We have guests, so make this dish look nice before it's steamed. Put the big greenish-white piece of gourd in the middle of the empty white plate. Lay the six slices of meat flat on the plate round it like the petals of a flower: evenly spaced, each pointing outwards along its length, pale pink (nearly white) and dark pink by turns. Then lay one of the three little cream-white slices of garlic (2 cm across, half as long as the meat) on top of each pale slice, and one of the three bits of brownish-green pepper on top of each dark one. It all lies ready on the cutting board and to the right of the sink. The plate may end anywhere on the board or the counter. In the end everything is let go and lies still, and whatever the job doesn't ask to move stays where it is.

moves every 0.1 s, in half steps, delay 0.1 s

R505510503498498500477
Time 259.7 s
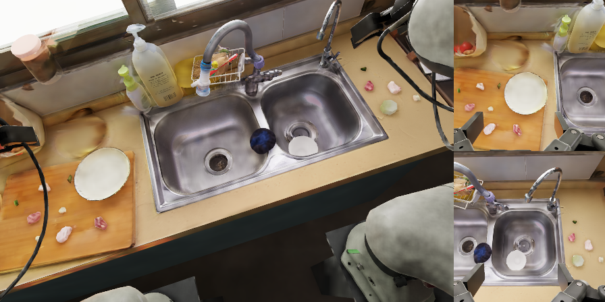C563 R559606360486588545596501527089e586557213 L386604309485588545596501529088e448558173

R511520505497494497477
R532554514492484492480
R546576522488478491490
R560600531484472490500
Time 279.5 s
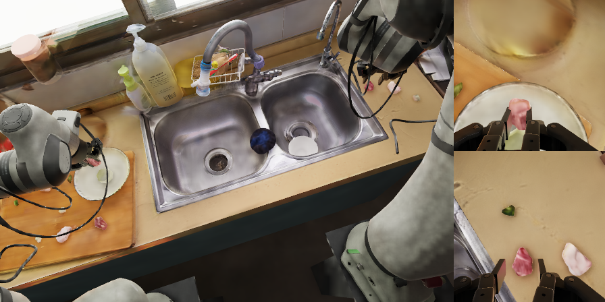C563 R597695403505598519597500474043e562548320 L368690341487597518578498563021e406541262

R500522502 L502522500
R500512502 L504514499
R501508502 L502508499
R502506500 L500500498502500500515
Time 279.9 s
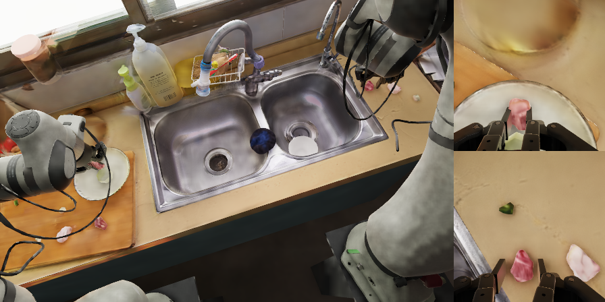C563 R596699403505598520597500474043e563550323 L368694341487597519578498563021e405543266

R500504502 L500498498502500500515
R500504502502498500460 L500498498500500500515
R500502502502498499460 L502498500500500500508
R502502500500500498460 L500486500
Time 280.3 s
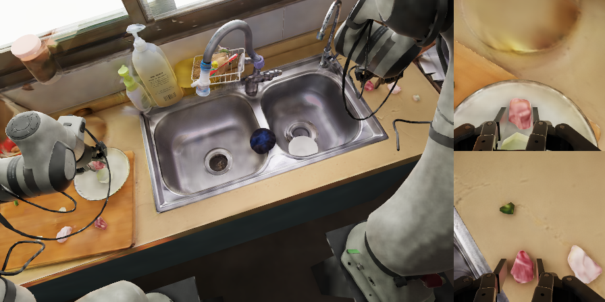C563 R597700403505598521597500475031e563551323 L368695341487597519578498563036e405543265

R500502498500500500470 L500476498
R497488495500500500479 L497456487500490498500
R497474495500498500481 L496444476499482494500
R470442470496490499481 L490456450501458488522
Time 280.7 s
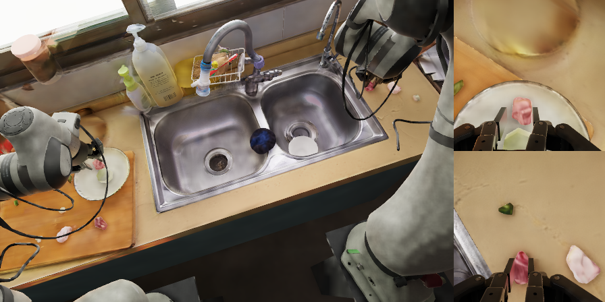C563 R597699403505598520597500475020e563549321 L368688340487597519574497567036e407540261

R447420446494484499481 L482478430500438484522
R415428411493474496490 L478498414500426482520
R400450395493466496490 L476500412500420482511
R391482391491466496490 L477496410498418483500
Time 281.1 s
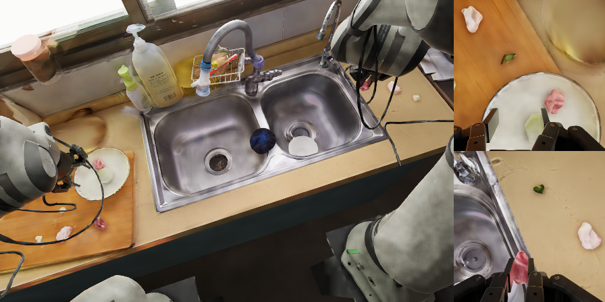C563 R583685391504599517600498492020e563539304 L363684325491599513532490594057e411536251

R388492401493464496490 L477498410498418485500
R389498407493464496490 L476498412497418487500
R388498411492464498490 L475500409495416486500
R382496418494464499490 L477502410495418488500
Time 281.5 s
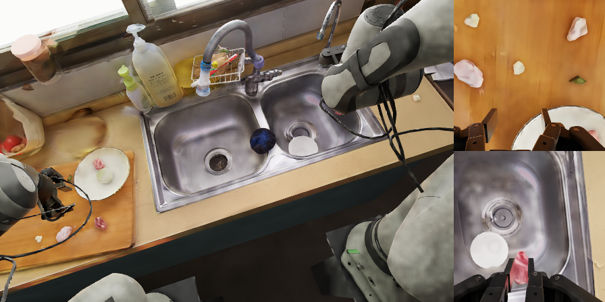C563 R559684370502599511598496520020e571533289 L358684306495600507468492594058e412534244

R379498421494464499490 L475506416494420490500
R376500424494464499490 L482518430493434494500
R377500431494464501490 L485528445495450497500
R375498438494462501490 L492524473497472497500
